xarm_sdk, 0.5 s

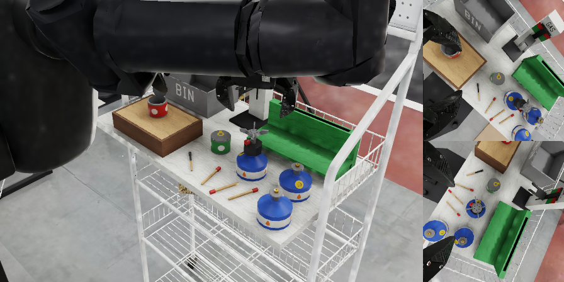R 360 -231 226, 28 13 -95, 44 -90 0, 94. L 349 23 218, 28 -23 -93, -73 -68 -5, 82. Camera -295 -693 720, 61 55 -57, 67 -75 0
right.set_servo_cartesian([359.6, -230.7, 226.2, 179.8, -18.2, 26.0])
right.set_gripper_position(850)
left.set_servo_cartesian([349.4, 23.0, 217.6, -176.8, -21.0, -48.1])
left.set_gripper_position(738)

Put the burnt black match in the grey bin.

right.set_servo_cartesian([359.6, -230.7, 226.2, 179.8, -18.2, 26.1])
left.set_servo_cartesian([345.1, 4.8, 190.9, -171.4, -17.6, -69.9])
left.set_gripper_position(419)
